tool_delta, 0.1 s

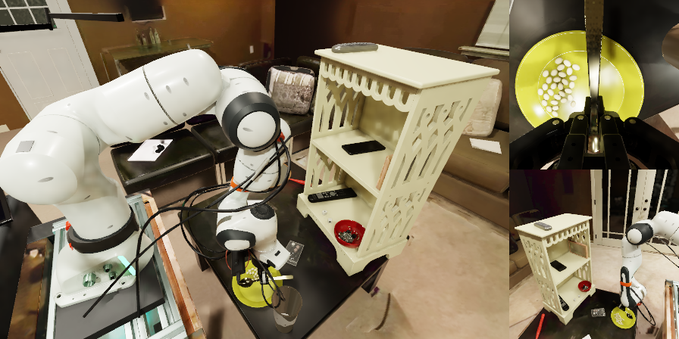R 11 843 489, 0 100 0, 9 0 -100, 9. Camera 915, -1 59 81, 100 2 0

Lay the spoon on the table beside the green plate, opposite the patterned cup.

R468449501499497479491
